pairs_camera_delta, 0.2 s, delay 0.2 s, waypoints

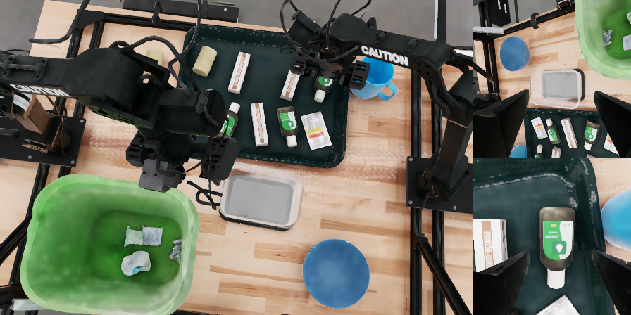R 231 -205 979, 17 7 98, 94 28 -19, 65. L -63 31 641, 31 56 77, -89 -11 44, 65. Camera 953, 1 -25 -97

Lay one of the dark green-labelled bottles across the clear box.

R: position x=+0 y=+0 z=+0 rotation rx=+0.1 ry=-0.1 rz=+0.3 grip=+1 | L: position x=+58 y=-64 z=+152 rotation rx=+9.9 ry=-8.6 rz=+5.6 grip=+1
